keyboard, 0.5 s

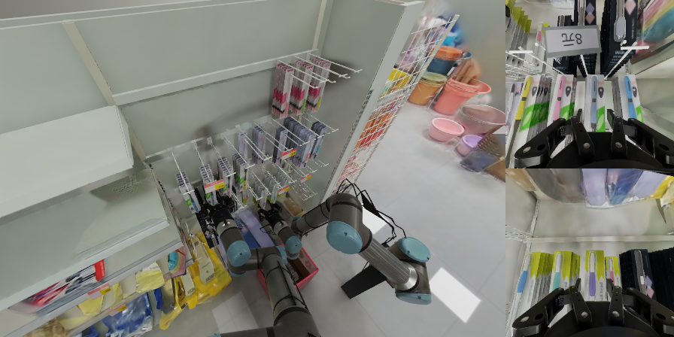R 64 1014 638, -45 18 88, -89 0 -45, 58. L -178 743 503, -45 17 88, -89 0 -46, 56. Camera 1690, 0 74 67, 100 0 0

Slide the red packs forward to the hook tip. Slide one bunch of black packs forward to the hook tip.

R> d12 s20 x1 L> d13 f1 s21
